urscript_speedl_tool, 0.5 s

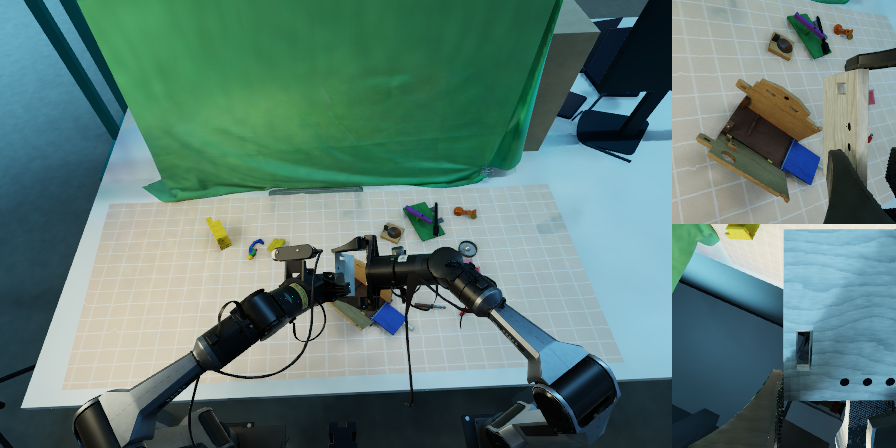R -6 750 383, -87 45 19, 1 41 -91, 88. L -22 743 369, 48 65 60, 87 -44 -21, 26. Camera 1027, -2 83 56, 100 2 0

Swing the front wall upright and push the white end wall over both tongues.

speedl(in_tool([0.000, 0.000, 0.000, 0.00, 0.00, 0.00]), a=5) # right
rq_move(136) # right
speedl(in_tool([0.000, 0.000, 0.026, 0.00, 0.00, 0.00]), a=5) # left
rq_move(188) # left
